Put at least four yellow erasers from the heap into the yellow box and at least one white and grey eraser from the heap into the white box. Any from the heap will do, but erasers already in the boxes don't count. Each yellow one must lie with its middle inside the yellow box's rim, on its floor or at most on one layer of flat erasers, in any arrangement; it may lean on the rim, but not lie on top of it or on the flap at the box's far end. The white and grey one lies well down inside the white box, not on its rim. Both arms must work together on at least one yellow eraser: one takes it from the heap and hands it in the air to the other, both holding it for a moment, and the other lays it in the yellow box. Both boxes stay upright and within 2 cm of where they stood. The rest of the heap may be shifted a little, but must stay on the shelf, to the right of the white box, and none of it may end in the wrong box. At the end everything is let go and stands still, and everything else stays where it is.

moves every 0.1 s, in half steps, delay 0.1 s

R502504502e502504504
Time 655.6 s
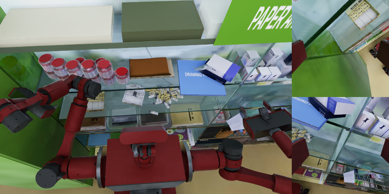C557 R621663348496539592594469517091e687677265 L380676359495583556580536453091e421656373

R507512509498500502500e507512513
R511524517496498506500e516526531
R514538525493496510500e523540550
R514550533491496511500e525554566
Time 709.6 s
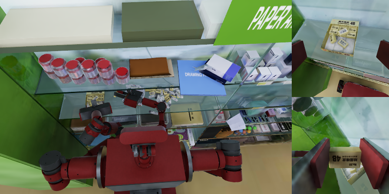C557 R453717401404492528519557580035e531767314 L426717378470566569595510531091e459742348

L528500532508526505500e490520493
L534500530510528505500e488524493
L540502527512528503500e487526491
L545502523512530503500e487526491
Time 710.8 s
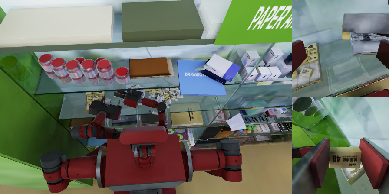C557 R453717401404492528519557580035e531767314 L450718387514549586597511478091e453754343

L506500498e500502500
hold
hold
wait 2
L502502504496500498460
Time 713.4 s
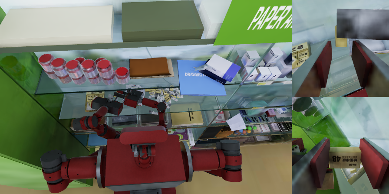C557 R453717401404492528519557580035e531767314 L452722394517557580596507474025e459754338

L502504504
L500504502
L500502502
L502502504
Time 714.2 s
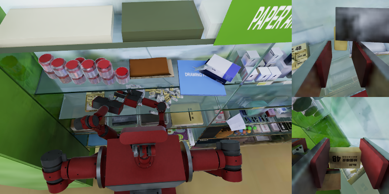C557 R453717401404492528519557580035e531767314 L453723395517557580596507474025e461754335

L500500500500500500481
L502500500500500500494
hold
hold
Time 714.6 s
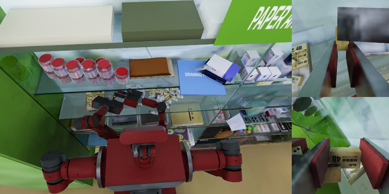C557 R453717401405492528519557580035e531767314 L452723396517557580597507475010e461754335

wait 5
R500500500500500500514
R500500500500500500513
hold
hold
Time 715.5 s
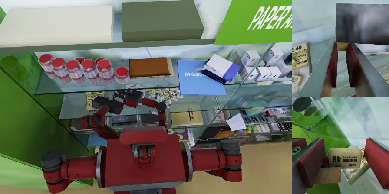C557 R453717401405492529519557580048e531767314 L452723396517557580597507475010e461755335

hold
L500500500500500500504
R508500497 L500500500500500500490
R514500495
R514502495 L500500500500500500504
R512502497
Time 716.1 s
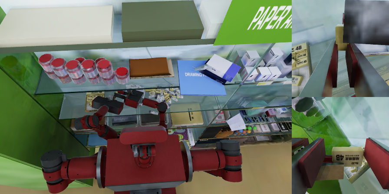C557 R455717400404491528519557580048e531767314 L452723396517557580597507475009e461755335

R512502497
R512502497
R510500497
R510500497
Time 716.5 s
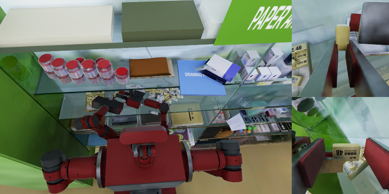C557 R457717399404491528519557580048e532768313 L452723396517557580597507475009e461755335

R510500499
R508500499
R506500498
R506498498
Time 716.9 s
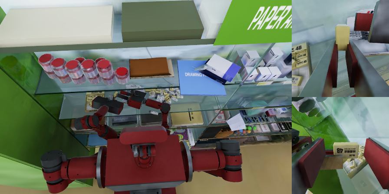C557 R459717399404491528519557580048e533768313 L452723396517557580597507475009e461755335

R506498498
R504500498
R506492498
R508484497
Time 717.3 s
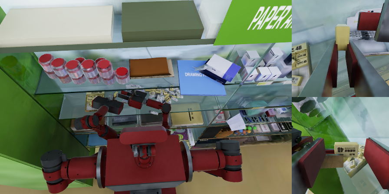C557 R460717398404491528519557580048e533768313 L452723396517557580597507475009e461755335

R506488498
R502496500
hold
hold
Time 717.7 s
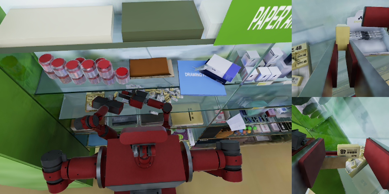C557 R461715398404491528519557580048e533768314 L452723396517557580597507475009e460755336

L466524506492490499500e479510513
L389574508478468496500e434536531
L331604502470450492500e399552539
L358582494476456492500e414542530
L436536496490480497500e459518513
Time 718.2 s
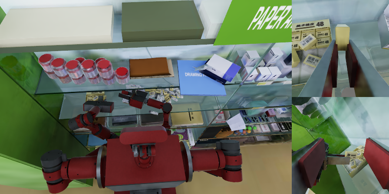C557 R461715398404491528519557580048e533768314 L429738396501568573600501498009e449761340

L486506499
hold
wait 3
L498506496498510494500
L496510494497518488500
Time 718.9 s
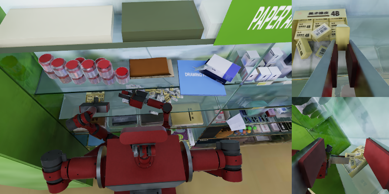C557 R461715398404491528519557580048e533768314 L424741396499571571600499502009e445762342

L495512492495522484500e514472523
L495514492495526482500e510468531
L498512494495522484500
L498508496497516490500
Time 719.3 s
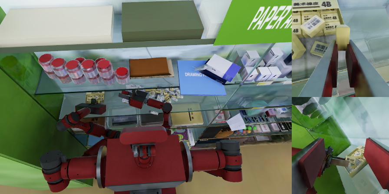C557 R461715398404491528519557580048e533768314 L424744394519572567598488485009e445759346

L500514500498506496500
L500522504
L502522502
L504518502e525502480
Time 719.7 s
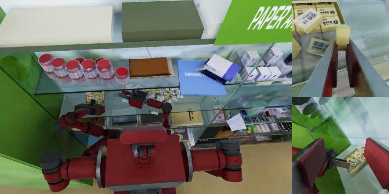C557 R461715398404491528519557580048e533768314 L423747394524572565597484481009e445759347

L502510502500502500514e521496487
L502502500500500498513
hold
hold
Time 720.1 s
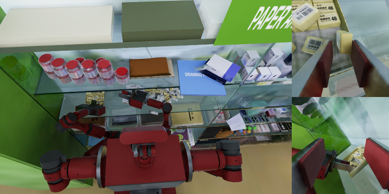C557 R461715398404491528519557580048e533768314 L424749394525572565597484480023e448759344

hold
hold
L498490498
L498482496
L496478496
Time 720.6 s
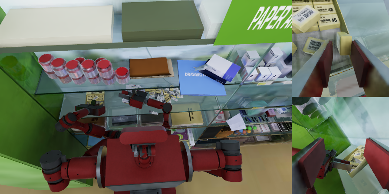C557 R461715398404491528519557580048e533768314 L424747394525572565597484480023e448758346

L496476498502500500500
L498476500508500499500
L500476500510500497500
L500476500510500495500
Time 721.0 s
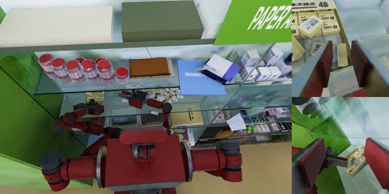C557 R461715398404491528519557580048e533768314 L423743393525570567597484480023e446756350

L500474500510500495500
L500476500510500497522
L500476502512500497522
L502486502506500498506e512488503
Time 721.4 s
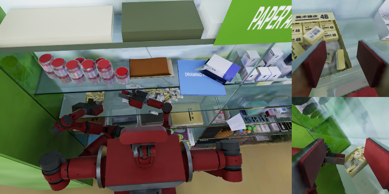C557 R461715398404491528519557580048e533768314 L423738393527563572596483479042e446753352

L502496500e510492503
hold
hold
hold
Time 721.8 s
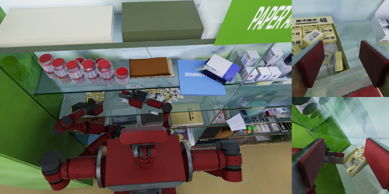C557 R461715398404491528519557580048e533769315 L424736393528562573596482478045e447752352

R506504500502498498500e506502504
R528518504511496493500e517510519
R556532508519496483500e536520535
R581544512526494476500e551526552
R605552511534490470500e564526565
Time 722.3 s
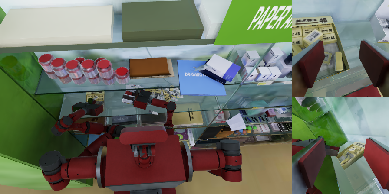C557 R469720399403497525520547586048e538771320 L424736393528562573596482478045e447752352

R626554509538488467500e575524573
R638550506539488465500e585520576
R644544502539488465500e587514576
R644540498537488464500e587508572
